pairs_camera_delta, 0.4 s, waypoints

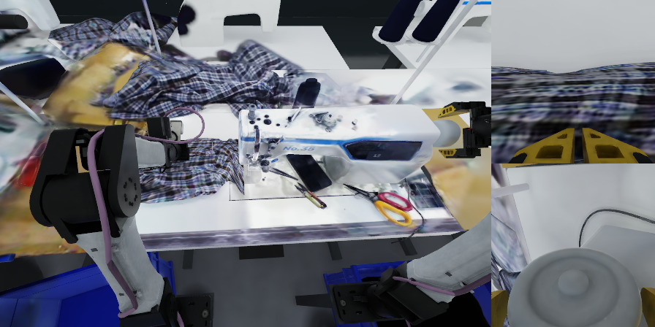R 574 -88 576, -16 2 99, 1 100 -2, 94. L -240 -54 730, -5 -16 99, 100 -2 4, 5. Camera 596, 3 -57 -82

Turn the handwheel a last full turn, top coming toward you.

R: position x=-3 y=+9 z=+10 rotation rx=-11.1 ry=+0.3 rz=-0.9 grip=+1 | L: position x=+0 y=-8 z=+10 rotation rx=+1.3 ry=-0.3 rz=-0.4 grip=-1
